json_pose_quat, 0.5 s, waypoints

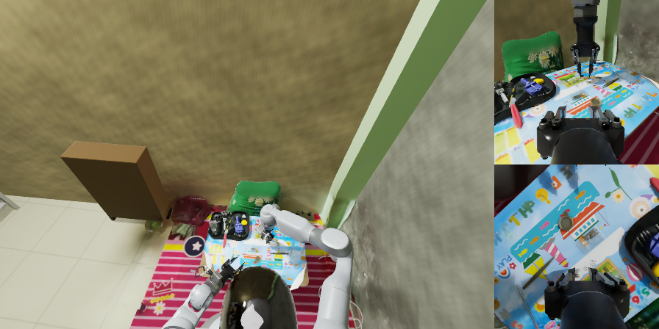R 544 -62 40, 0 0 -100, 64 77 0, 27. L 405 71 72, 74 -49 -46, -56 -83 -3, 45. Camera -43 26 1274, 70 4 -71, 9 -100 3
{"right": {"position": [0.544, -0.062, 0.040], "rotation": [0.002, -0.339, -0.941, 0.002], "gripper": 0.027}, "left": {"position": [0.405, 0.071, 0.072], "rotation": [0.140, 0.812, -0.260, 0.503], "gripper": 0.045}}

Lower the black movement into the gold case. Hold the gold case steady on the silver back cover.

{"right": {"position": [0.593, -0.090, 0.034], "rotation": [-0.001, -0.271, -0.963, 0.002]}, "left": {"position": [0.414, 0.017, 0.045], "rotation": [0.176, 0.808, -0.328, 0.457], "gripper": 0.044}}
